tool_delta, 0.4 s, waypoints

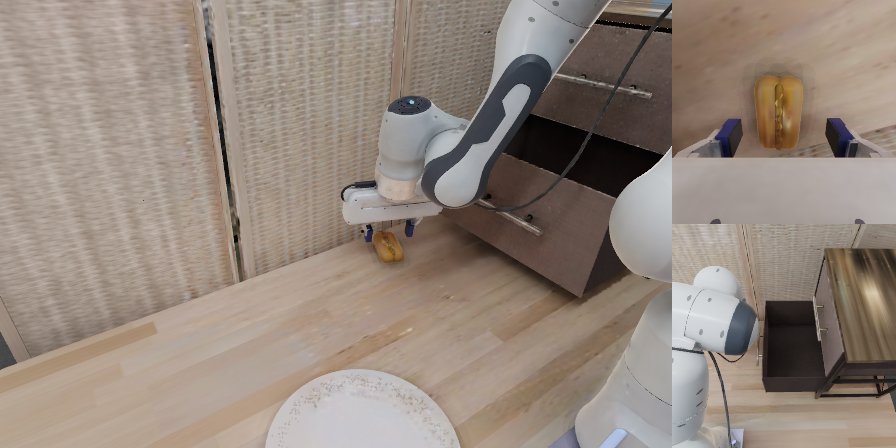R 114 506 791, -3 98 20, -98 1 -20, 78. Camera 567, 0 52 85, 100 0 0

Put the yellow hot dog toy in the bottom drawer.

R503495540499495501501
